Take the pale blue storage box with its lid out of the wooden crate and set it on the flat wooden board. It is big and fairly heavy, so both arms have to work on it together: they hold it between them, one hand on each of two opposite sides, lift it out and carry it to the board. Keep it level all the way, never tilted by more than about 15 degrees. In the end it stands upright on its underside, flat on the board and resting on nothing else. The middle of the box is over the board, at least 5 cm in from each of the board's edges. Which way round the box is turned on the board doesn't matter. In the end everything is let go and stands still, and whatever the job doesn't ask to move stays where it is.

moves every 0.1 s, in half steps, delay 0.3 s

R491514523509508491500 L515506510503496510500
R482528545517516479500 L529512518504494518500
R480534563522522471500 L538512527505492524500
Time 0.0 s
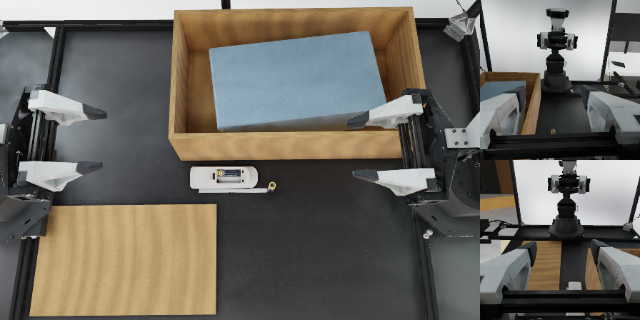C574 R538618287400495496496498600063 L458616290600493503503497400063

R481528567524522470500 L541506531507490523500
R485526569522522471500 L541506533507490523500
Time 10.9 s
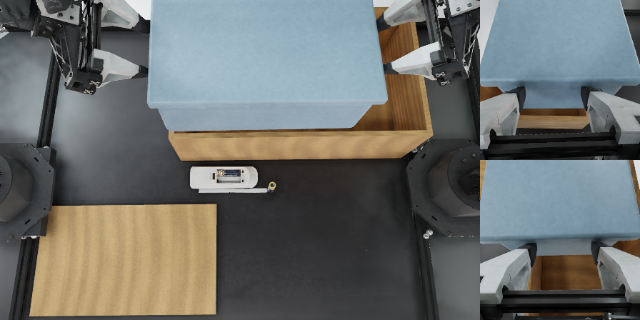C574 R551625327421562498497500600063 L469621325581558507506504400063

R439484423497498508500 L483508420492502497500
R446484427499500508500 L492510422494502497500
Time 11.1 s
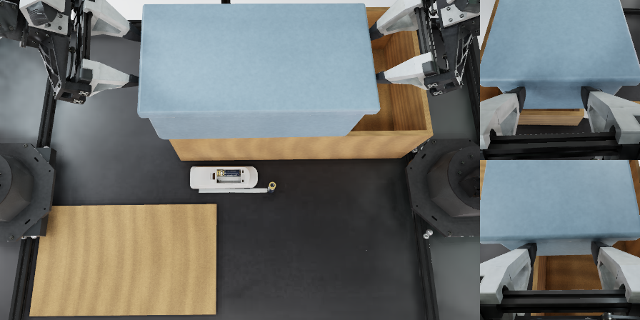C574 R548625323421561498498500600063 L466621321581558507506504400063

R452486430499500510500 L496508428
R458484431501500510500 L502508427
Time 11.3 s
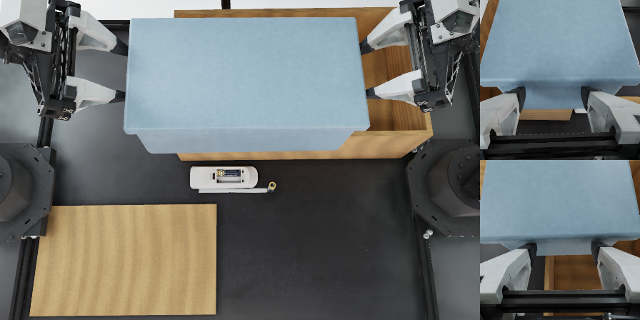C574 R543625315421561498498501600063 L461621313581558506506503400063

R463482432501500510500 L505508431
R465482434502500512500 L511508432498504498500
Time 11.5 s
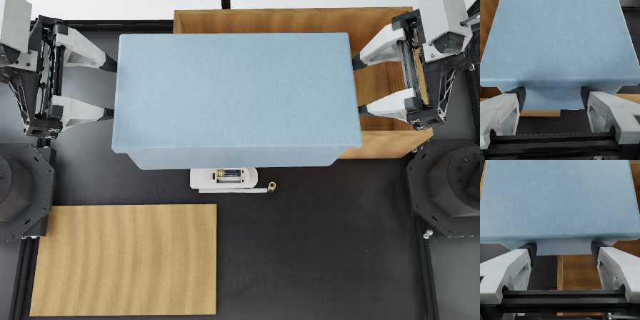C574 R541625310421561498498501600063 L459621308582557506506502400063

R467482438504500512500 L515508433
R472482439504500514500 L519508435502504498500
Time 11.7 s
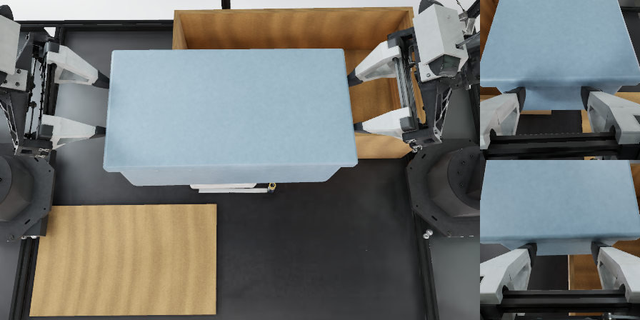C574 R539625302421561497497502600063 L457621300582557505505500400063

R474480439504498514500 L523506432501506496500
R474478439504498514500 L521508435504506497500
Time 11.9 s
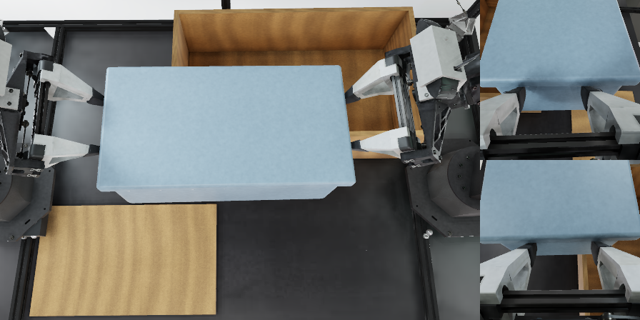C574 R538625297421561496497503600063 L456621295582557503505499400063

R472476439504498516500 L520508437506506499500
R466478440506498515500 L512512438508504501500
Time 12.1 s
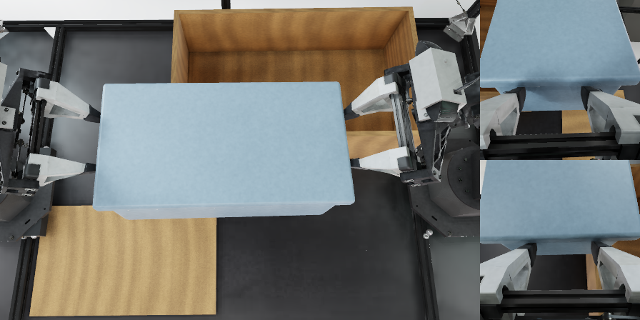C574 R538626289421561495497504600063 L456622287582557501504496400063

R460482445510496513500 L506518441512504502500
R453484448510498511500 L500518443514502502500
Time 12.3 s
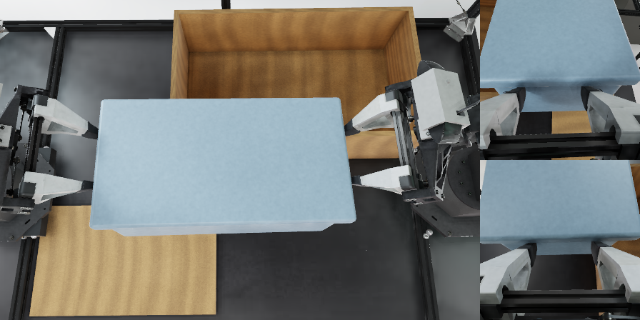C574 R537626283420560494497506600063 L456621281583556499503494400063

R449482450510498513500 L495518448516502502500
R439478454510498515500 L487522451516500500500
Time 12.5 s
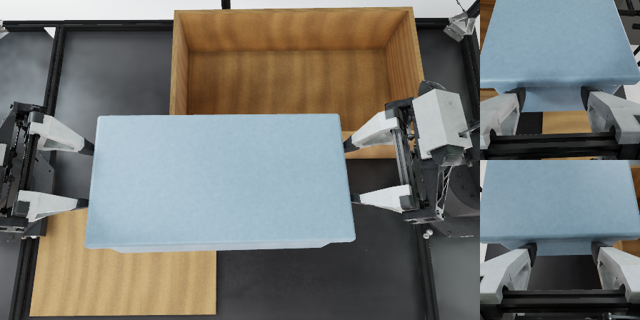C574 R537627279420560494497506600063 L455622277582557498503493400063

R434478459510498515500 L484524456518498500500
R426480462508498515500 L476528459518498498500
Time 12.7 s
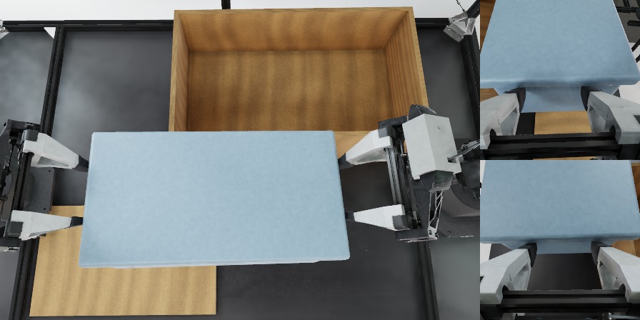C574 R535629273421562494497506600063 L453623271582558498503493400063

R422482464508500515500 L473528463518496498500
R417488469506500515500 L467532468516496496500
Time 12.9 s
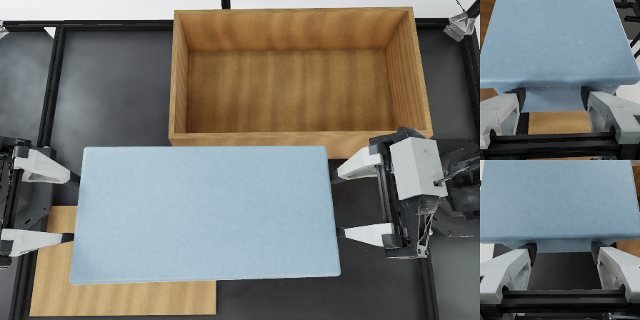C574 R532630269422562495497505600063 L450624266581559498503493400063

R414492473506500515500 L466532472515496494500
R410500480504500514500 L463538479515496490500
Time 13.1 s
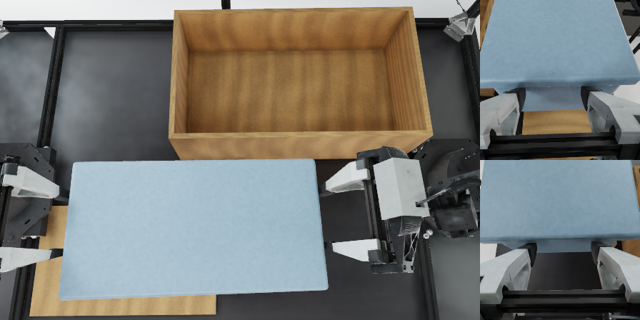C574 R527633264422562496497504600063 L444627261580560499503494400063

R407506482502500514500 L463540483515494488500
R428490494502500514500 L483526494515494488500
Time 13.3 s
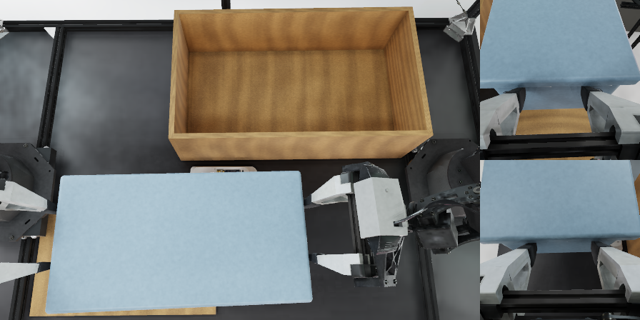C574 R521636260422562496497503600063 L439630257579561499503494400063

R430494501502500514500 L486528498515496488500
R424502502502500514500 L480538499514496486500
